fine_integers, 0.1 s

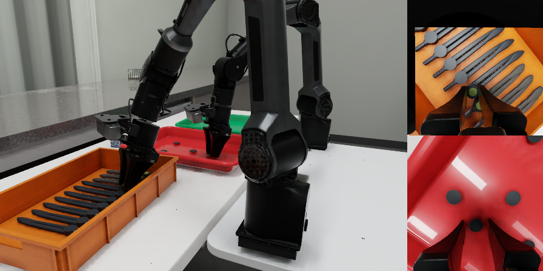R 225 -25 21, 12 11 -99, 66 -75 0, 31. L 302 245 28, 20 31 -93, 84 -55 0, 20. Camera -89 745 293, 39 -88 -27, -91 -41 0
22508,-2492,2131,-28710,-10829,-2426,3086,30170,24485,2816,-25704,-13941,-4943,1978

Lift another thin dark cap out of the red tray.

22307,-2745,1511,-28846,-10885,-2130,2911,30105,24578,2577,-25597,-14100,-4841,1653
